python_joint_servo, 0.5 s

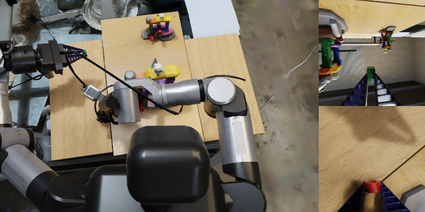R joints -100 -21 76 -94 -71 63 -49, 347 182 27, 25 43 -87, 86 -51 0, 27. L joints -52 60 -14 -49 128 87 -9, 506 244 163, 29 -88 -37, 95 31 0, 14. Camera -9 -1 1063, 33 -2 -94, -2 -100 1
right.servo_j([-1.751, -0.361, 1.333, -1.632, -1.248, 1.105, -0.851])
right.gripper.move(0.027)
left.servo_j([-0.915, 1.055, -0.243, -0.850, 2.234, 1.517, -0.152])
left.gripper.move(0.014)

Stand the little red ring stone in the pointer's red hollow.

right.servo_j([-1.822, -0.395, 1.286, -1.750, -1.281, 1.218, -0.660])
right.gripper.move(0.017)
left.servo_j([-0.917, 0.994, -0.266, -0.961, 2.232, 1.484, -0.189])
left.gripper.move(0.000)
